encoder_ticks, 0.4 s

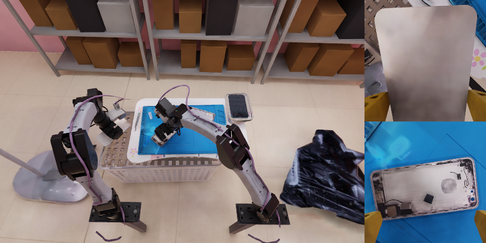R joints 48 137 120 -51 2 5, 375 97 68, 28 25 -93, 67 -74 0, 94. L joints 11 102 81 -63 8 52, 344 359 109, 12 -12 -99, -66 -75 1, 78. Camera -153 7 956, 54 2 -84, 2 -100 -2
2592,3605,3415,1464,2072,2109,94,2178,3213,2965,1328,2137,2642,78

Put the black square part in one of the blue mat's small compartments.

2596,3611,3412,1455,2073,2106,94,2179,3213,2965,1328,2137,2642,75
